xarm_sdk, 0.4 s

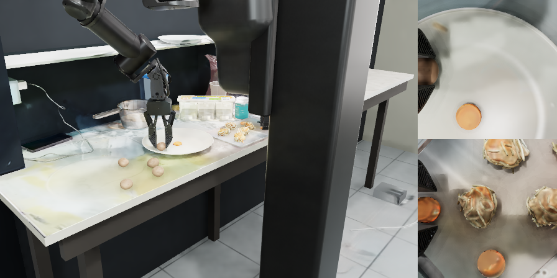R 160 -375 21, 0 0 -100, 70 -71 0, 39. L 291 55 28, -1 0 -100, -71 -70 0, 31. Camera -658 817 517, 64 -68 -36, -73 -69 1
right.set_servo_cartesian([159.5, -374.5, 20.7, -179.8, 0.0, 44.7])
right.set_gripper_position(321)
left.set_servo_cartesian([290.6, 55.1, 27.6, 179.8, 0.3, -45.5])
left.set_gripper_position(256)

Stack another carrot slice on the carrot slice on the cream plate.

right.set_servo_cartesian([159.5, -374.4, 20.7, -179.8, 0.1, 44.6])
right.set_gripper_position(146)
left.set_servo_cartesian([277.6, 66.8, 50.3, 179.8, 0.1, -45.0])
left.set_gripper_position(393)
